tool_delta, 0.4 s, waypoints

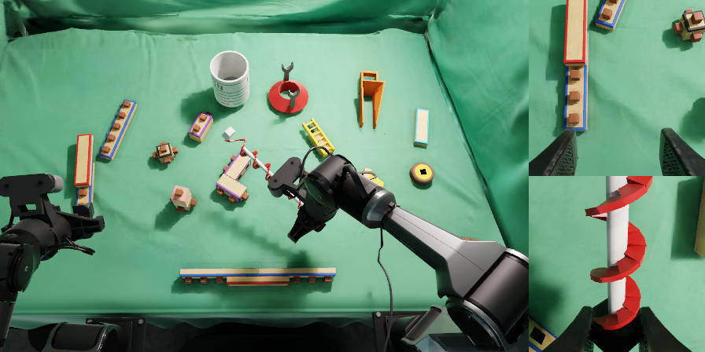R 113 761 228, 3 100 2, 67 -4 74, 25. L -319 647 202, -6 79 61, 100 0 10, 48. Camera 851, 1 92 38, 100 -1 0

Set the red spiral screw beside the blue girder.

R479480528493482434475 L497500503500499501501
